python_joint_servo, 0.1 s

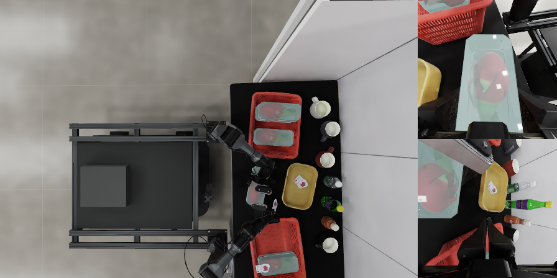R joints 43 71 -55 -20 41 -38, 269 -102 186, 59 30 -75, 79 -3 61, 0. L joints -39 95 -61 -39 52 88, 211 10 81, -13 -55 -82, -98 22 1, 85. Camera -14 244 2011, -2 1 -100, 100 -1 -2
right.servo_j([0.757, 1.245, -0.966, -0.343, 0.713, -0.669])
right.gripper.move(0.000)
left.servo_j([-0.672, 1.659, -1.063, -0.676, 0.900, 1.530])
left.gripper.move(0.085)

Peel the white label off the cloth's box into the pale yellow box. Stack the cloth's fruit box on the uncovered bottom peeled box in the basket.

right.servo_j([0.657, 1.395, -1.091, -0.175, 0.671, -0.682])
left.gripper.move(0.077)
